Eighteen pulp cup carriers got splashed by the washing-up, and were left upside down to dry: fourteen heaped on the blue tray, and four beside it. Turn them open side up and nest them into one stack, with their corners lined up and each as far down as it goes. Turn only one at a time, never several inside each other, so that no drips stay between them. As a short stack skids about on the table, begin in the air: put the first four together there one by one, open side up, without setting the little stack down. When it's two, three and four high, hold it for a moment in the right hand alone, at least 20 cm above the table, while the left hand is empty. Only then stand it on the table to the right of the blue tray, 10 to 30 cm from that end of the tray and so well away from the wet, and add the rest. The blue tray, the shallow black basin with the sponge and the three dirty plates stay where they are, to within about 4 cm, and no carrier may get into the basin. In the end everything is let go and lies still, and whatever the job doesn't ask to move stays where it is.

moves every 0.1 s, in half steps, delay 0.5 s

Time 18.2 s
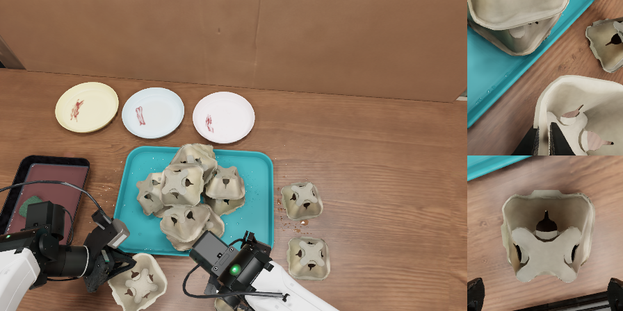C562 R505689264496600498593503463085 L450687279570570510553457427008

R526566481493502491500 L511550489489502495493
R521548486495500492500 L509534493494502497493
R519540486495500494500 L507526493
R519528486495500494500 L506518495
R519520486495500494500 L506514495
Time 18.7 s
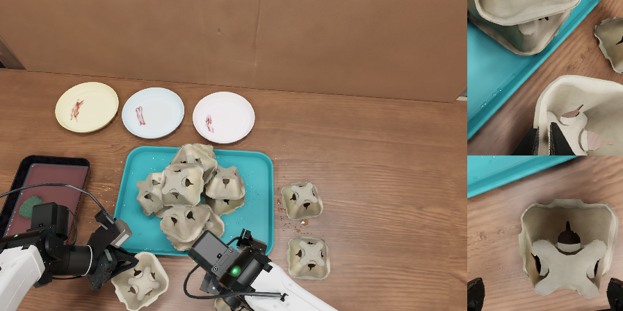C562 R503695267491600502592509463085 L450695280571569509552456427008

R519514486495500494500 L506508495
R517514486495500494500 L506504495
R519514486495500494500 L506500497
R519514486495500494500 L506500497
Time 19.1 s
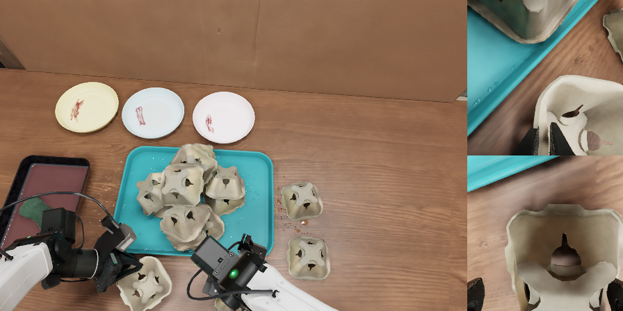C562 R503700267492600502592508463085 L451700280572569508552454428008

R513510489498500496460 L506500497498500500539
R508506495498500498460 L506500497498500500539
R502502498500500500460 L504500498498500500524
R502502498500500500460
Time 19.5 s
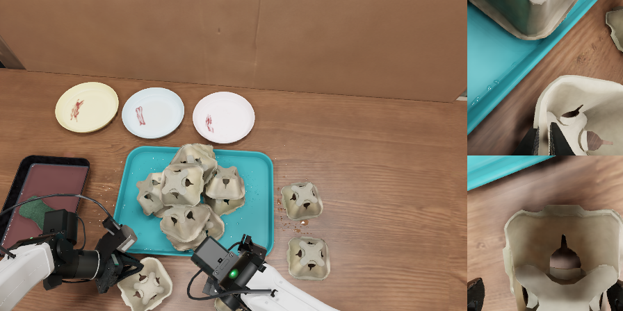C562 R504701266493600502593507463085 L451701280572568508552454428008

R502502498500500500460
R502502498500500500460
R493490507502500504490
R483480514507500507490
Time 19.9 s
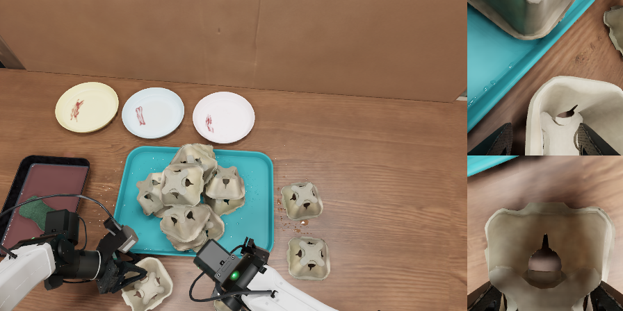C562 R505702265494600501593505463062 L451701279573568507551453428045

R483460514507500507490 L486476499
R483440514507500507490 L472452499
R481418516509500513490 L469440509494492501500
R476406518514500519490 L470442523490488503500
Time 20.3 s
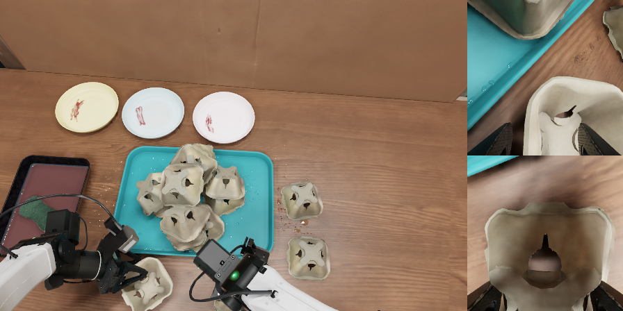C562 R505702265494600501593505463062 L451701279573568507551453428045

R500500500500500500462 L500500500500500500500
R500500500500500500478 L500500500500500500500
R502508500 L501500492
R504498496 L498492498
